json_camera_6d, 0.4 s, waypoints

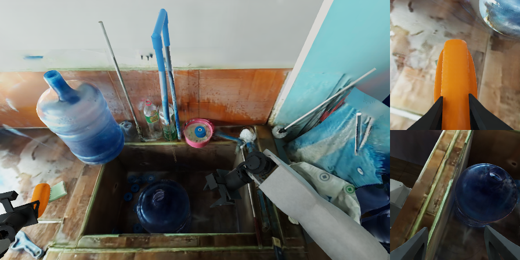R 51 227 656, -67 62 42, -33 -75 58, 58. L -624 288 743, -21 -21 95, 96 -21 16, 26. Base. Camera 897, -2 -61 -79
{"right": {"position": [0.051, 0.227, 0.656], "rotation": [-0.668, -0.250, -0.700, -0.327, -0.747, 0.579], "gripper": 0.058}, "left": {"position": [-0.624, 0.288, 0.743], "rotation": [-0.166, -0.954, -0.249, 0.964, -0.210, 0.162], "gripper": 0.026}, "base": [0.000, 0.000, 0.000]}

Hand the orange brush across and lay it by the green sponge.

{"right": {"position": [0.051, 0.227, 0.656], "rotation": [-0.668, -0.250, -0.701, -0.327, -0.747, 0.579], "gripper": 0.060}, "left": {"position": [-0.716, 0.270, 0.762], "rotation": [-0.323, -0.894, -0.310, 0.844, -0.421, 0.333], "gripper": 0.016}, "base": [0.000, 0.000, 0.000]}
